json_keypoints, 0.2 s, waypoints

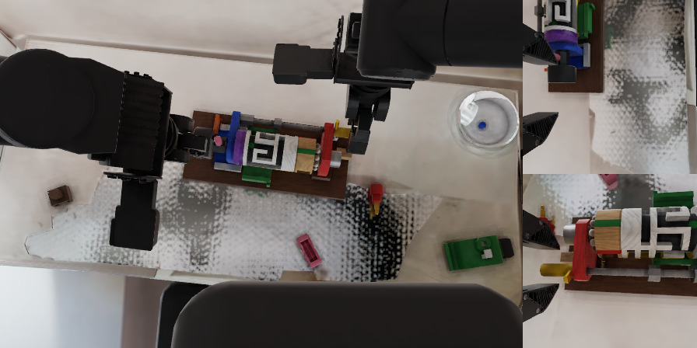R 382 -89 68, -19 -6 -98, 98 -3 -19, 42. L 314 171 140, 18 -1 -98, 3 100 0, 58. Camera 135 36 855, 21 2 -98, 9 -100 0
{"right": {"points": [404.6, -81.7, 185.9, 351.8, -87.9, 74.0, 412.5, -89.9, 62.5]}, "left": {"points": [292.2, 171.3, 258.1, 315.1, 209.4, 140.1, 312.5, 131.9, 140.1]}}

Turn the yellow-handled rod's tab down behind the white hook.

{"right": {"points": [392.0, -86.8, 187.9, 348.9, -90.2, 71.7, 410.2, -92.0, 65.4]}, "left": {"points": [292.0, 171.0, 258.2, 315.1, 209.5, 140.3, 312.5, 131.3, 140.2]}}
